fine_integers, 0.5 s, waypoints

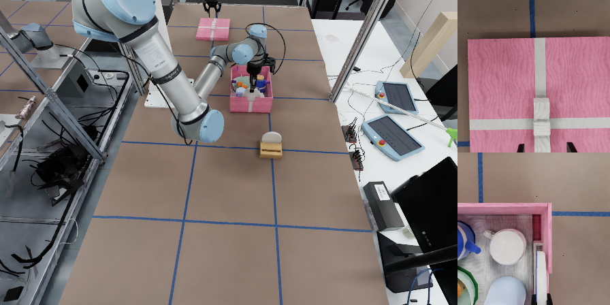R 482 -132 163, 0 -3 -100, 1 -100 3, 12. L 196 754 115, -1 -1 -100, -100 1 1, 49. Camera 401 -1120 1004, -2 56 -83, 100 4 0
48210,-13209,16308,31133,230,-56,1198,19601,75400,11533,22075,-22231,4,4899

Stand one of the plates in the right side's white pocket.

48092,-13805,15475,31618,455,-48,19,19591,75406,11537,22075,-22230,-3,4886
